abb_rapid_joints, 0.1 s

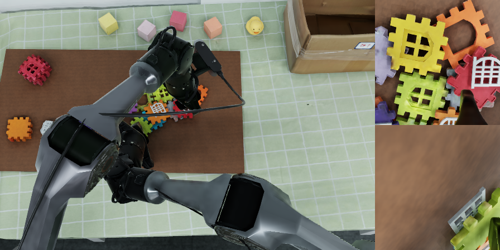R joints 70 145 -104 -61 52 -12, 334 138 33, 72 -1 -69, 61 49 63, 0. L joints -32 132 -105 -4 63 29, 392 26 72, 2 -8 -100, -87 -49 2, 37. Camera -3 24 971, 34 -1 -94, -2 -100 0
T_ROB_R: MoveAbsJ [69.7,145.3,-104.3,-60.7,52.2,-11.8], vmax, fine, tool0;
T_ROB_R: g_MoveTo 0.0;
T_ROB_L: MoveAbsJ [-31.9,131.5,-105.3,-3.6,62.6,28.6], vmax, fine, tool0;
T_ROB_L: g_MoveTo 36.6;

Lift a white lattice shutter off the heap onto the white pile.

T_ROB_R: MoveAbsJ [69.4,145.8,-104.1,-59.1,52.0,-13.2], vmax, fine, tool0;
T_ROB_L: MoveAbsJ [-32.4,133.5,-103.4,-3.4,58.3,27.9], vmax, fine, tool0;
T_ROB_L: g_MoveTo 35.6;
